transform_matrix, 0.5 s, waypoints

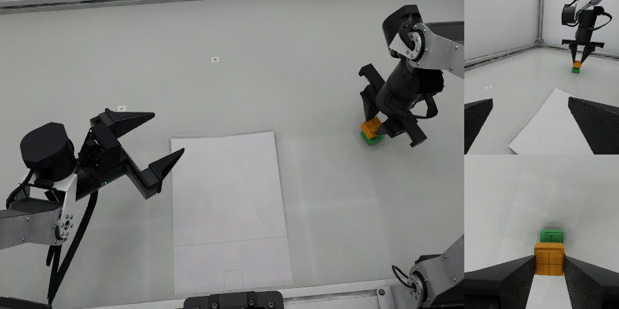R 321 -301 57, 0 0 -100, -94 -35 0, 31. L 303 96 126, 54 -80 -26, -83 -56 0, 88. Camera 12 6 704, 39 -4 -92, -9 -100 0
right matrix: 0.350 -0.937 0.004 0.321 -0.937 -0.350 -0.002 -0.301 0.003 -0.003 -1.000 0.057; gripper: 0.031
left matrix: 0.147 -0.830 0.539 0.303 -0.214 -0.558 -0.801 0.096 0.966 0.002 -0.259 0.126; gripper: 0.088

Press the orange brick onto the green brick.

right matrix: 0.346 -0.938 0.006 0.321 -0.938 -0.346 -0.003 -0.306 0.005 -0.004 -1.000 0.053; gripper: 0.000
left matrix: 0.130 -0.862 0.490 0.304 -0.223 -0.507 -0.833 0.082 0.966 -0.001 -0.258 0.116
